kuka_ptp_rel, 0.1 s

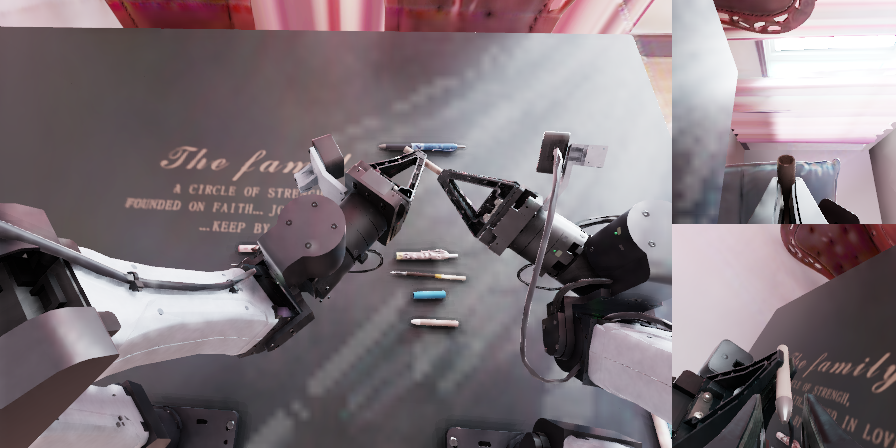R joints -6 79 12 67 -58 48, 295 -118 175, 61 79 -1, 52 -41 -75, 21. L joints -48 98 29 68 -10 -90, 318 -74 172, 79 -61 -2, 2 -1 100, 7. Camera 59 -11 557, 41 6 -91, 7 -100 -3

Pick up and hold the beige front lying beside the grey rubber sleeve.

R: GRIP(21.9)
L: PTP_REL {A1 0.02, A2 0.00, A3 -0.03, A4 0.06, A5 0.02, A6 -0.02}
L: GRIP(0.0)
